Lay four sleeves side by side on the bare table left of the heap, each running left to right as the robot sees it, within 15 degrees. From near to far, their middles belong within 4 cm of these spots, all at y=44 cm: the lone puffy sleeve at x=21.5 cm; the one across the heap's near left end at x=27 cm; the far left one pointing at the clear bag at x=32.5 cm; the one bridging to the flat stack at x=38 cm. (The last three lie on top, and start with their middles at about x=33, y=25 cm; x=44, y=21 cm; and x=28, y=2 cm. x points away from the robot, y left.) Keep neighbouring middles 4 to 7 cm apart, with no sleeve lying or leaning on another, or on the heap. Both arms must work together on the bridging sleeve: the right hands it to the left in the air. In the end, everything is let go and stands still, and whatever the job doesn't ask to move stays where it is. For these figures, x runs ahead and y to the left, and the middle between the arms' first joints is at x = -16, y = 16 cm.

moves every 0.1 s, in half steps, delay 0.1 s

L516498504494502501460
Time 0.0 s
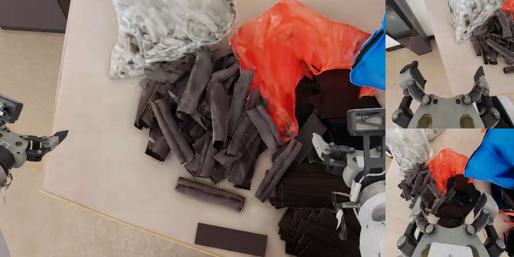C577 R564711301492557581600502508121e601723196 L422737313531556577593501462121e424735197

L533498506491504504460
L570490515484508508460
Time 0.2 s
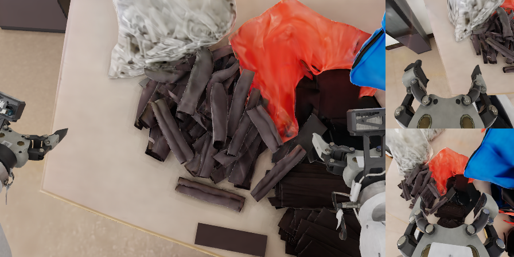C577 R564711301492557581600502508121e601723196 L424737313531560574592501461090e424734199

L596490519474510513466e473486571
L621482529473514515479e471476594
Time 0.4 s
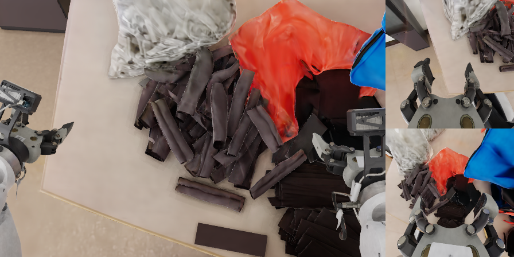C577 R564711301492557581600502508121e601723196 L437737316529571564591500459062e421733208

L622490526470516520491
L627490529475512517500
